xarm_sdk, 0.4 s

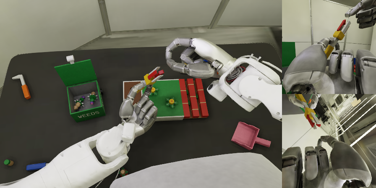R 504 -10 309, 5 93 -35, -100 3 -6, 0, tips -41 -88 189, -40 -90 189, -28 -73 100, -8 -77 94, 10 -85 84. L 493 47 201, 65 -29 71, 25 -79 -55, 10, tips -44 84 190, -45 103 189, -28 77 99, -7 79 94, 11 86 83. Camera 174 71 766, 45 -2 -89, -4 -100 0
right.set_servo_cartesian([503.6, -10.0, 309.4, -169.8, 68.9, -82.4])
right.set_gripper_position(0)
right.move_thumb(-41.2, -88.0, 188.6)
right.move_index(-39.9, -90.3, 188.6)
right.move_middle(-28.3, -73.3, 99.7)
right.move_ring(-8.3, -77.2, 94.0)
right.move_little(10.2, -84.6, 83.9)
left.set_servo_cartesian([492.6, 47.3, 201.1, -38.1, -26.3, -143.2])
left.set_gripper_position(93)
left.move_thumb(-44.1, 83.6, 189.9)
left.move_index(-44.9, 102.5, 189.0)
left.move_middle(-28.2, 76.7, 99.2)
left.move_ring(-7.5, 79.2, 93.9)
left.move_little(11.1, 85.5, 83.4)

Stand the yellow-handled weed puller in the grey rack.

right.set_servo_cartesian([495.7, -60.6, 298.1, -170.9, 71.8, -84.8])
right.move_thumb(-41.3, -87.8, 188.7)
right.move_index(-39.8, -90.2, 188.5)
left.set_servo_cartesian([492.7, 47.3, 201.1, -38.2, -26.3, -143.3])
left.set_gripper_position(0)
left.move_thumb(-44.1, 82.9, 190.2)
left.move_index(-44.7, 102.1, 188.8)
